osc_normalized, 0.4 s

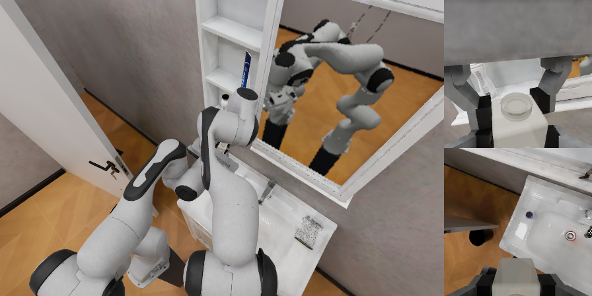R 470 157 524, -11 23 -97, 41 -87 -26, 33. L 456 158 501, 92 24 -32, 14 -95 -29, 38. Camera 49 -179 1224, 46 38 -81, 63 -77 0

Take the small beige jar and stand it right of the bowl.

[0.003, 0.001, 0.001, -0.005, -0.002, -0.002, 0.37, -0.002, 0.001, 0.002, 0.000, 0.000, 0.000, -0.69]
